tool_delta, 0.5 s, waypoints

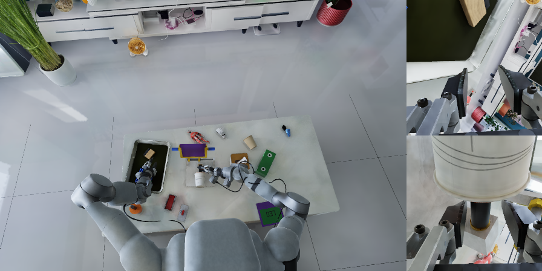R -28 1419 414, -81 50 31, -50 -86 11, 40. L -323 1360 449, 9 57 81, -45 -71 55, 32. Camera 1474, -1 91 42, 100 1 0

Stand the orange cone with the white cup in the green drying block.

R501495507501500501460 L500500500500500500501
